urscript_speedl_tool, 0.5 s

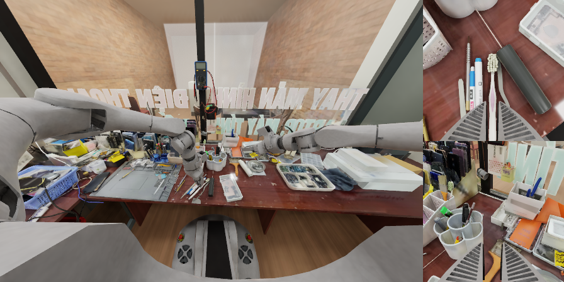R 211 411 616, -42 58 70, 86 0 52, 25. L -69 576 479, 13 98 16, 79 -1 -61, 14. Base. Camera 618, 0 50 86, 100 0 0

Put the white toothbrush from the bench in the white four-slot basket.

speedl(in_tool([0.000, 0.000, 0.000, 0.00, 0.00, 0.00]), a=5) # right
rq_move(199) # right
speedl(in_tool([0.000, -0.003, 0.023, 0.01, 0.00, 0.02]), a=5) # left
rq_move(226) # left
set_base([0.000, 0.000, 0.000])
